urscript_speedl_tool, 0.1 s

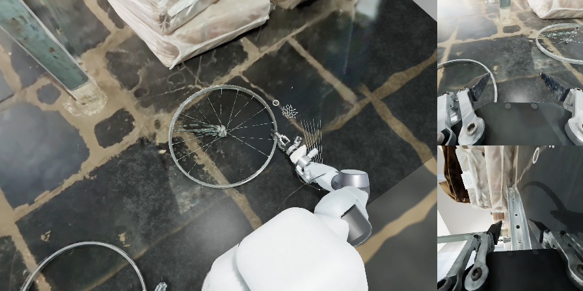R 288 1360 535, -63 14 77, 17 98 -5, 60. L -284 1158 -137, -32 58 75, 91 -2 40, 101. Camera 1453, 0 95 32, 100 0 0

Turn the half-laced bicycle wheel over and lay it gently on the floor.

speedl(in_tool([-0.002, -0.003, 0.005, 0.00, 0.00, 0.00]), a=5) # right
rq_move(105) # right
speedl(in_tool([0.000, 0.000, 0.000, 0.00, 0.00, 0.00]), a=5) # left
rq_move(0) # left
